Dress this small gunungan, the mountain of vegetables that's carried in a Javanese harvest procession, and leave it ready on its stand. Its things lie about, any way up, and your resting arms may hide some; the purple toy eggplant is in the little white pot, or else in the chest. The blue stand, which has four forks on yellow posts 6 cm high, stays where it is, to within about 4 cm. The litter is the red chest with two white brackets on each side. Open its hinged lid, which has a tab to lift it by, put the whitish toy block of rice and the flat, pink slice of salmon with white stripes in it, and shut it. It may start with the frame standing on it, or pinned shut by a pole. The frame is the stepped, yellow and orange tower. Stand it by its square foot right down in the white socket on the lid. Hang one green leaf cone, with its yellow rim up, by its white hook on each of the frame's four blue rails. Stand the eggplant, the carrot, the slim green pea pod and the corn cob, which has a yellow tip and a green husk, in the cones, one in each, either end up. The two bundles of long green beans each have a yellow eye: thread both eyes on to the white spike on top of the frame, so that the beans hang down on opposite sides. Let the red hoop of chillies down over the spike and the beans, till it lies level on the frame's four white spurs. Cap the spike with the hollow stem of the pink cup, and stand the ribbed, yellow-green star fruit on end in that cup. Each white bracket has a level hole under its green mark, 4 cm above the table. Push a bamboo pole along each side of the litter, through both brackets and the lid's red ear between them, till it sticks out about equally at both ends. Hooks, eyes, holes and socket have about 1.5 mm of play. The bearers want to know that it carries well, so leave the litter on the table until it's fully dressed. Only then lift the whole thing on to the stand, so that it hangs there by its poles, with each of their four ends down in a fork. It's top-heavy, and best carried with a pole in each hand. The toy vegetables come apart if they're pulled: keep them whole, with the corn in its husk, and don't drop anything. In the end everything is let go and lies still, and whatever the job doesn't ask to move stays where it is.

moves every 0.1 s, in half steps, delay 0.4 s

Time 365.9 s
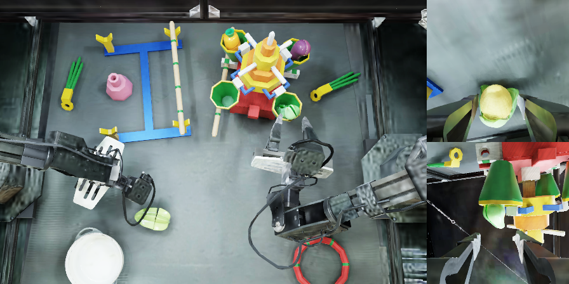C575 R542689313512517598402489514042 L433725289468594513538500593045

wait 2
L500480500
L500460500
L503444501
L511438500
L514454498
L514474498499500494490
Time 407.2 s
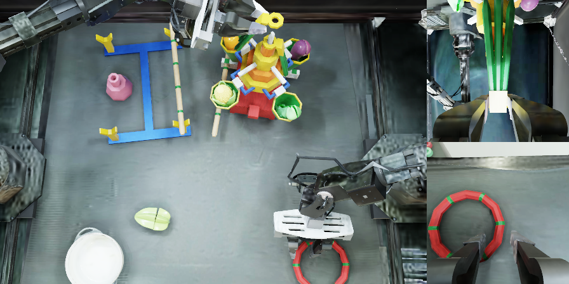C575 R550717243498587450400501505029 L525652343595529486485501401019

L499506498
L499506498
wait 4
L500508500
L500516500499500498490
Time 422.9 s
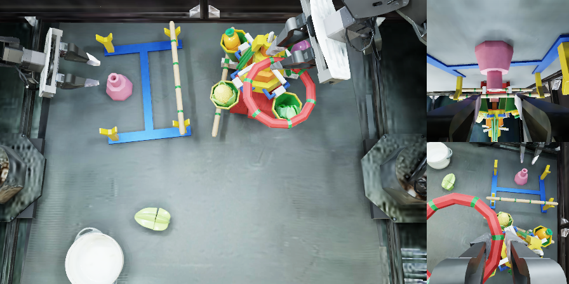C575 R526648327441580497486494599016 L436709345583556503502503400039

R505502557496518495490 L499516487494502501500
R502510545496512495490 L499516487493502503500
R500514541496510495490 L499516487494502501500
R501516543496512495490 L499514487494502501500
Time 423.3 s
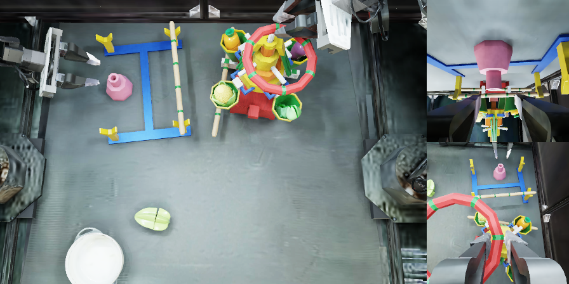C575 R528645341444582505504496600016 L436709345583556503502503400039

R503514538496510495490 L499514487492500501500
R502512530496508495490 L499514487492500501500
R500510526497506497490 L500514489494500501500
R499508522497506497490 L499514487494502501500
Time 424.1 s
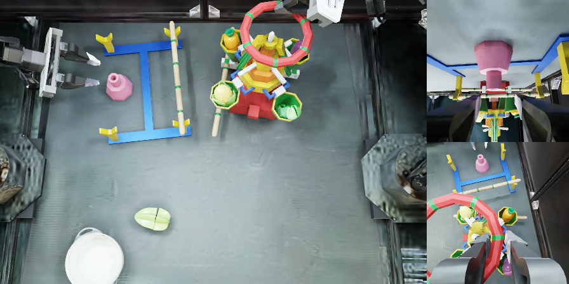C575 R528649352449585507515501599016 L436709345583556503502503400039

R500504515 L499514487494500501500
R500502511 L499514487492502501500
R499502509 L500514489494502502500
R499500507 L499516487494502501500
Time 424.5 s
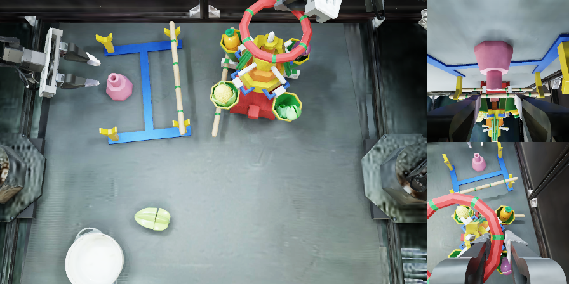C575 R529650354450586507517501599016 L436709345583556503502503400039

R499500507 L500514489494502501500
R499500507 L500512489494500501500
R501502506 L498514490492500501500
R501502506 L500514489492500501500
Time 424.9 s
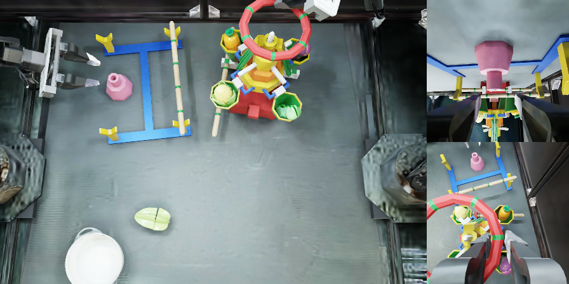C575 R529650354450586507518502598016 L436709345583556503502503400039

R501502506 L500514489494502501500
R501502506 L500514489494502501500
R501502506 L500514489494502501500
R498502505 L498514490492500501500
R497500503 L498512490494500501500
R498498501 L498514490494502502500
L498514490494502502500
L498514490494500501500
L501512491494500501500
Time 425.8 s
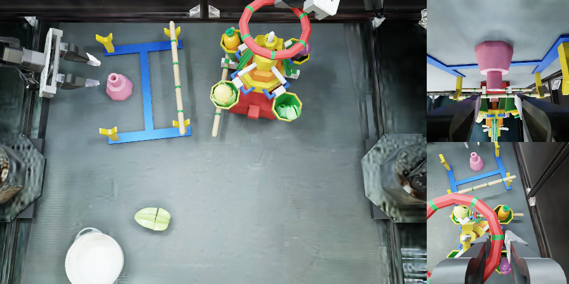C575 R529650355450586507518502598016 L436709345583556503502503400039

L500512489494500501500
R498506501 L500512489494500501500
R500514500 L500514489494502501500
R500536500 L499514487494502501500
R502556499499498498490 L499512487494502501500
R501574497 L498514490492500501500
R502578495 L498514490492500501500
R504556494 L498514490494502502500
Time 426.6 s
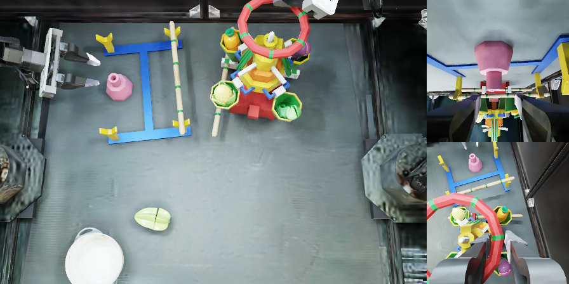C575 R528652356450586508519502598016 L436709345583556503502503400039

R503548492 L498514490494502502500
R501546493 L498514490494500501500
R501546493 L501512491494500501500
R501538493 L500512489494500501500
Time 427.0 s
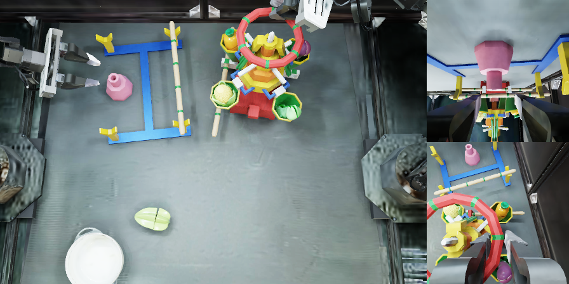C575 R528664356450586508519502598015 L436709344583556503502503400039

R502532490 L500512489494500501500
R502530490 L500512489494500501500
R501528491 L500514489494502501500
R501524491 L499514487494502501500
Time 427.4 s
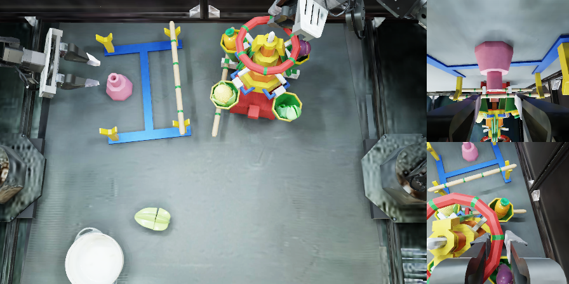C575 R528670356450586509519501598015 L436709345583556503502503400039

R501524491 L499512487494502501500
R501524491 L498514490492500501500
R501522491 L498514490492500501500
R501522491 L498514490494502502500
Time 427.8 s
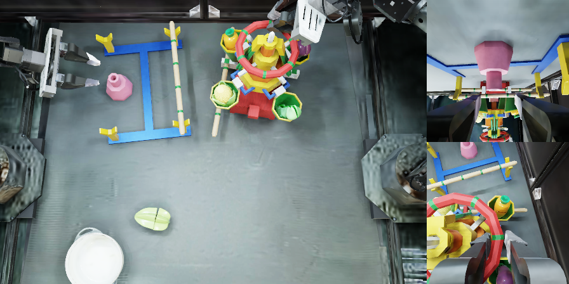C575 R529673356450586509519501598015 L436709345583556503502503400039

R501520491 L498514490494502502500
R501516491 L498514490494500501500
R501512491 L501512491494500501500
R501512491 L500512489494500501500
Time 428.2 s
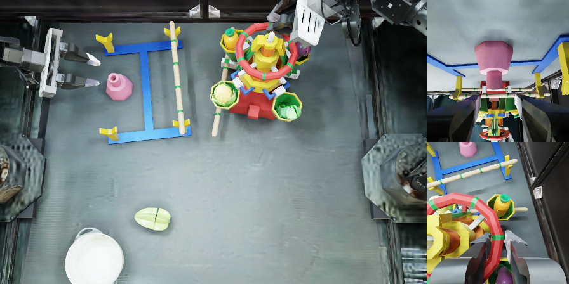C575 R529675356449586509519501598015 L436709345583556503502503400039

R501512491 L500512489494500501500
R501512491 L500512489494500501500
R502512490 L500514489494502501500
R502512490 L499514487494502501500
R501508493 L499512487494502501500
R500506496 L498514490492500501500
R500506496 L498514490492500501500
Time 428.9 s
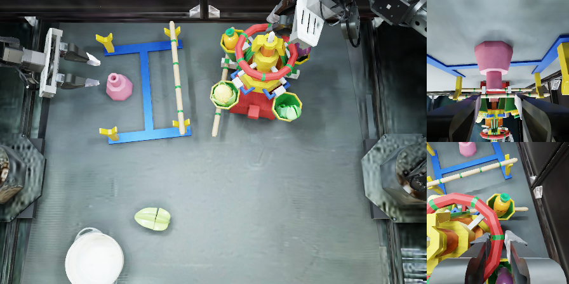C575 R529676356450586509519501598015 L436709345583556503502503400039

R500506496 L498514490494502502500
R500504496 L498514490494502502500
R499504494 L498514490494500501500
R500504496 L501512491494500501500
R500504496 L500512489494500501500
R500504496 L500512489494500501500
R500504496 L500512489494500501500
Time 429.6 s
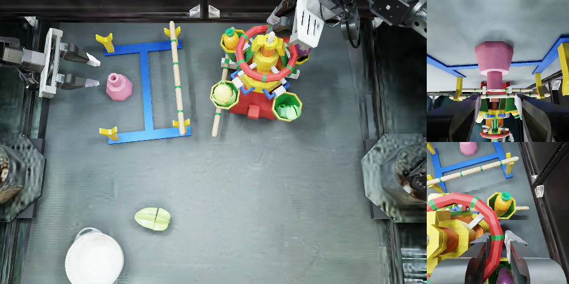C575 R529677356450586508519501598015 L436709345583556503502503400039

R500504496 L500514489494502501500
L499514487494502501500
L499512487494502501500
L498514490492500501500
L498514490492500501500
R500498500502500499514 L504518489494502501500
R500498500502500499510 L511520489494502501500
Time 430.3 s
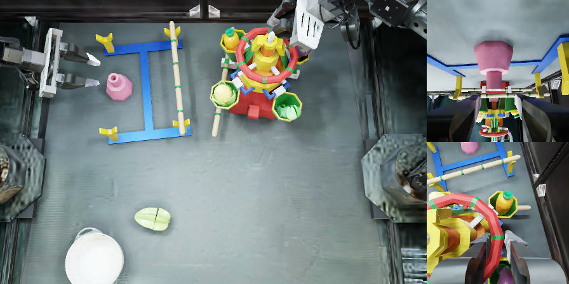C575 R529677355450586508518502598015 L436709345583556503502503400039

R500498500502500499508 L524530490494502501500
L536534489494502501500
R503494501 L542538486494502502500
R504490500 L542540486494502502500
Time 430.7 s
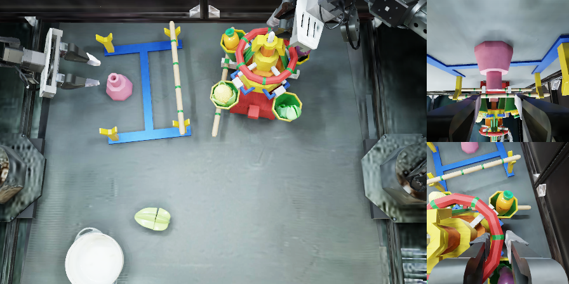C575 R529677355450586508518502598025 L436709345583556504503502400039

R511480500 L531534487494504502500
R517470499 L521526489494504502500
R513468501 L512518493
R514466507 L508512494
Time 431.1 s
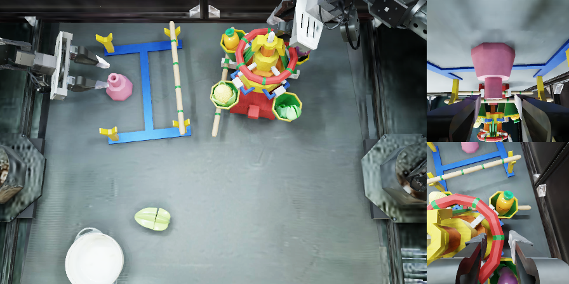C575 R529677355451587508518501598025 L442714345583556504503502400039

R513466510 L507512495
R513466510 L506512493
R513470510 L505512491
R510472509 L505512491
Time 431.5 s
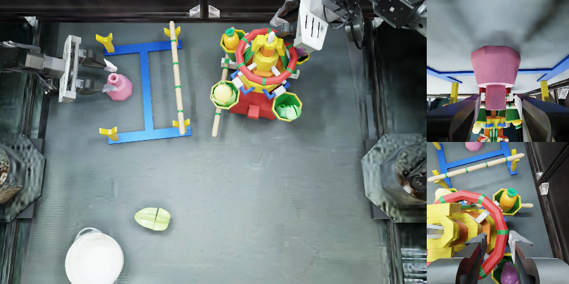C575 R530675353451587506516502599025 L444715344583556503503501400039

R508476509 L505512491
R508478509 L505512491
R508476509 L505510491
R508474509 L505510491
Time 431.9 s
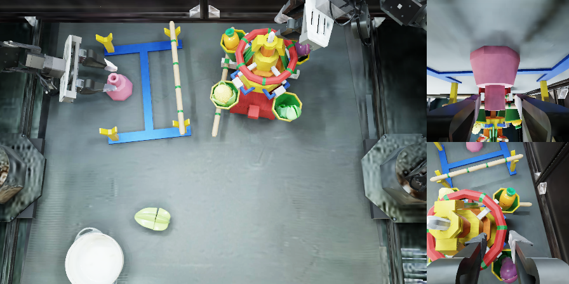C575 R532672353451587506516502599025 L445716344583556503503501400039

R508476508 L504508494
R506478508 L504508494
R504482509 L504506494
R505484511 L503506497
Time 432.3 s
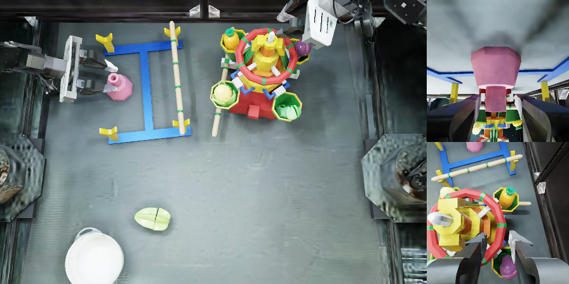C575 R533671353451587506516502599025 L445716344582557503503501400039

R505484511 L503506497
R504486509 L502506495
R504486509 L501508493
R504486509 L502508495
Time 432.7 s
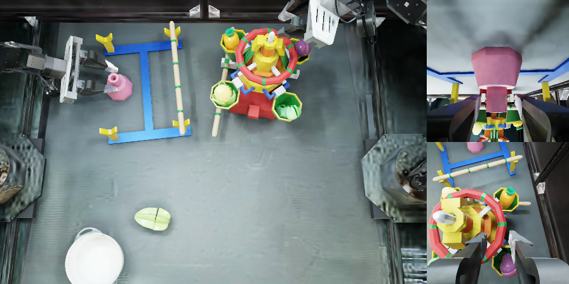C575 R534670353451587506516502599025 L445716344582557502502501400039

R504486509 L502506495
R504486509 L501506493
R504488509 L501506493
R501490508 L502506495
R501492506 L502506495
R500492504 L502506495
R500494504 L502506495
R502496504 L501506493
R502496504 L502506495
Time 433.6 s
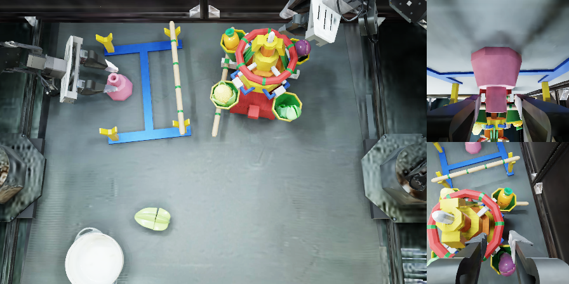C575 R534669354451587507517501598025 L445716344582557502502501400039

R502496504 L503504497
R501496502 L503502497
R501496502 L503502497
R501496502
R499496503
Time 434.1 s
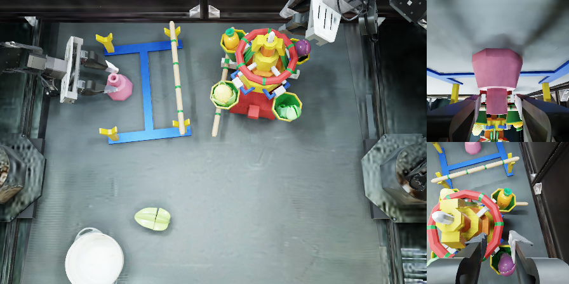C575 R534669354451587508517501598025 L445717344582557502502500400039

R498496501
hold
hold
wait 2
L499500498500500500460
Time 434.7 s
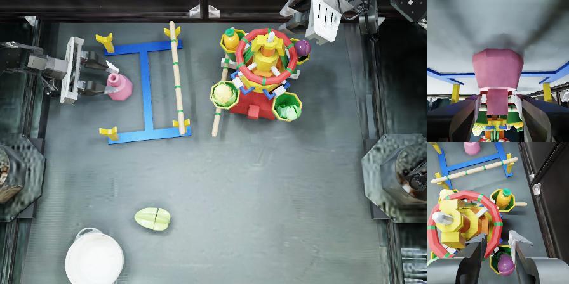C575 R534668354451587508518501598025 L445717343582557501502500400039

L500500500500498500460
L500500500500498500475
L500500500500500500477
L497500499500500500477
L497500499500500500477
hold
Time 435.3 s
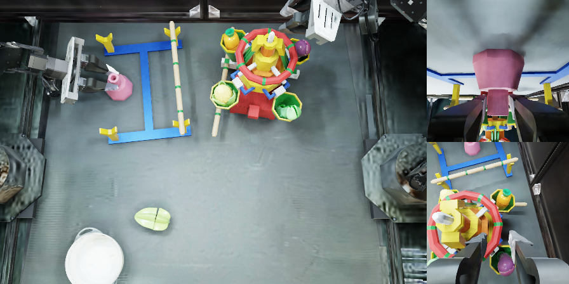C575 R534668354451587508518501598025 L445717343582557501502500400024

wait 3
L500478500
L498454501
L500438500
L501432502
L500454504
L500476504
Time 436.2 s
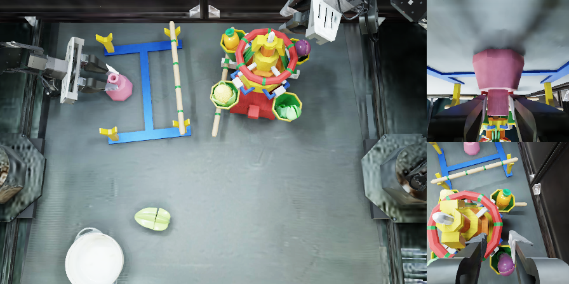C575 R534668354451587508518501598025 L445714343582557501502499400024

L500490504
L501494506
L501494506
L501494506
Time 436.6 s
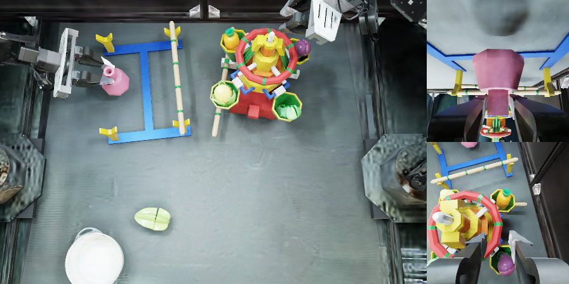C575 R534668354451587508518501598025 L445707343582557501501500400024

L501494506
L501494506
L501494506
L502494504
L502496504
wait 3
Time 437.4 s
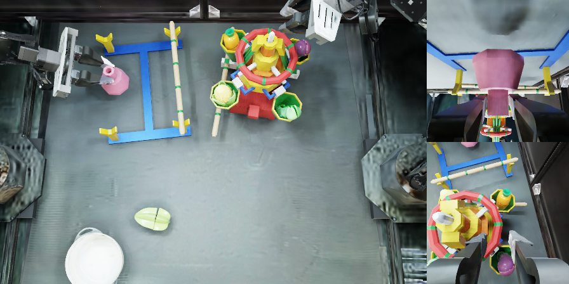C575 R534668354451587508518501598025 L445706343582557501501500400024

R491490515507488495500 L501500502504500498490
R484480529514474487500 L501500502509502496490
R480458524520464485500 L503502503520504496490
R481438512523462488500 L503504503526506495490
R485428489524464490500 L505506502531506496490
R486428473523466492500 L506504499531506496490
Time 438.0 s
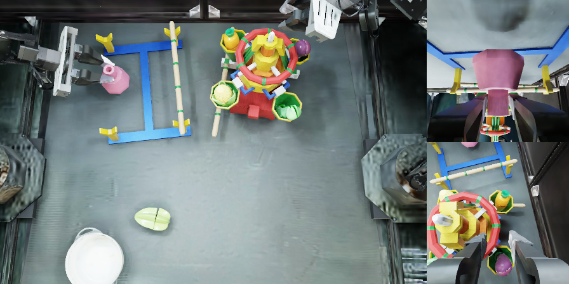C575 R533666357452587509512497599025 L446705344583556502501503400024

R490442472517472495500 L506506498523504497490
R489444459518470497500 L509500501525506498490
R491444447519468494500 L512494503530508498490
R490458452515472496500 L511496500523506499490
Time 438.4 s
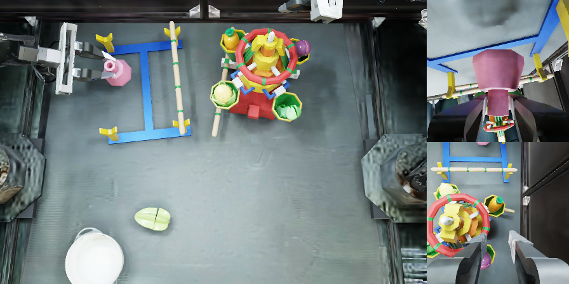C575 R531656357456589511493484599025 L446704346585552510498521402024

R486472443515468494500 L515488504528506499490
R482480434516464491500 L519480509534508498490
R475496421515458489500 L525472513540510498490
R473510416512456488500 L531462517542510497490
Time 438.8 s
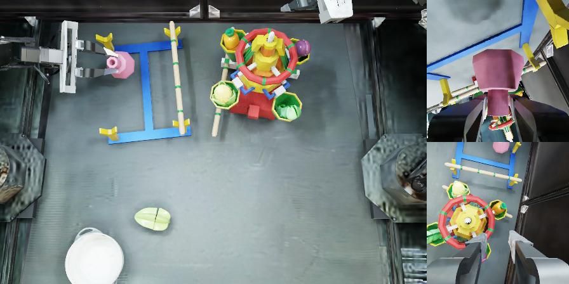C575 R529646349457589512474474593025 L449702349586548516496540408024

R483514444507470491500 L523472514529506496490
R485532450505472487500 L523468514529506496490
R486544447506468484500 L527462517533508497490
R485542450504472485500 L525466513529508496490
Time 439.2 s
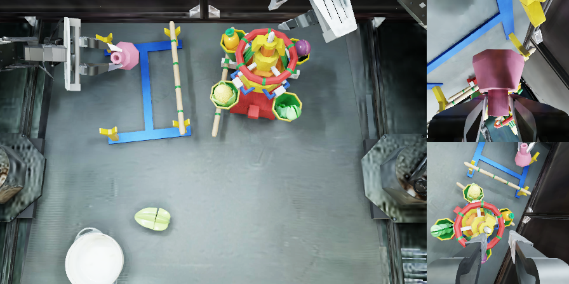C575 R526644337459590511453469583025 L452698352588542522492559420024

R482550447504470485500 L527460512531508496490
R483562446504468483500 L530454513535508496490
R484556452504472483500 L529456512531508496490
R487560449504470483500 L532454508531508496490
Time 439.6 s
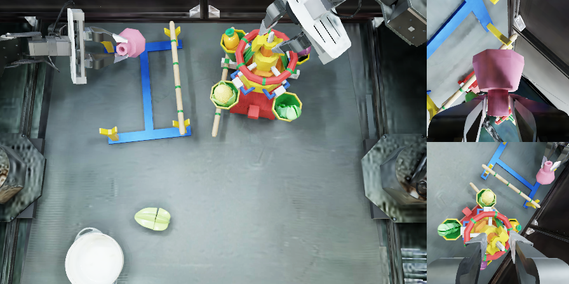C575 R523648328463593508438469572025 L456693354590537525490572431024

R488566446505468481500 L534450509535508496490
R491562454504472483500 L532452508531508496490
R493564453506470482500 L535448507533508495490
R497570451507466480500 L538440508539508494490
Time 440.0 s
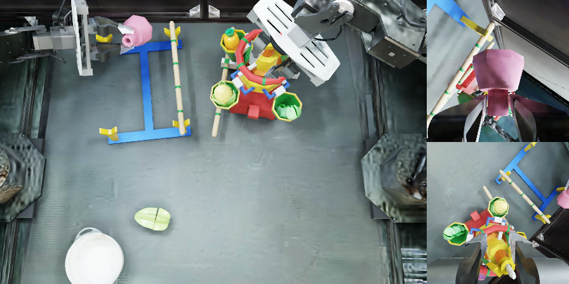C575 R521655321468595505427472562025 L460687356591531527490581443024

R498558460506472484500 L532450504533506495490
R499560457507470482500 L536444502533508495490
R503564455509464481500 L542434502538508492490
R503550466506472484500 L533446501532506493490
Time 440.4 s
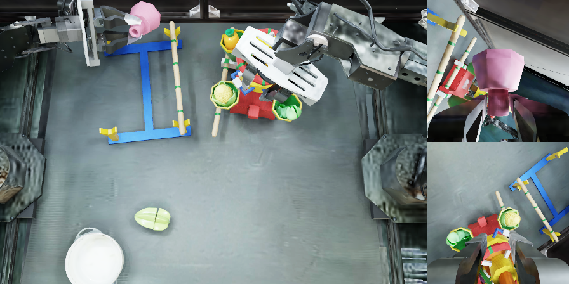C575 R519665312477597503414478546025 L466678359593522529490592462024

R506546467509472485500 L536444498532508493490
R508550468512468482500 L542436497538508492490
R508542473509474485500 L535450496530506494490
R508536473511470485500 L540448492532506493490
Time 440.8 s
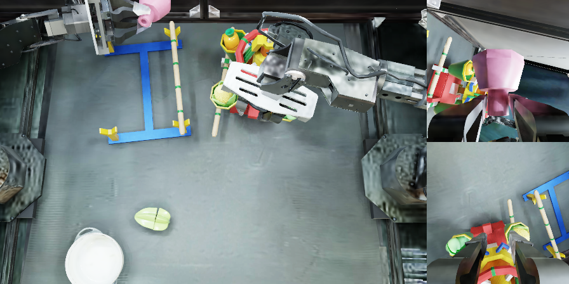C575 R519673305485599504405484529025 L472669359595514528492598479024

R508534479515466485500 L543442494536508493490
R508528483512474486500 L537454495528506494490
R508522483513472486500 L539452490530506494490
R508518488517468484500 L547444488537508491490
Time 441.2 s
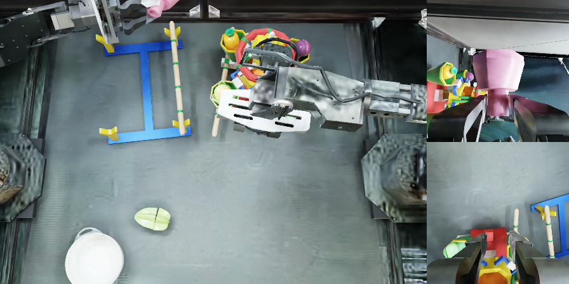C575 R519678301491599508401490513025 L478660359596505527496600498024

R507516491512474488500 L537456491529506492490
R503510492506486493500 L542454486531506491490
R502508499503494497500 L548448486539506490490
R503508501 L558440477545508487490
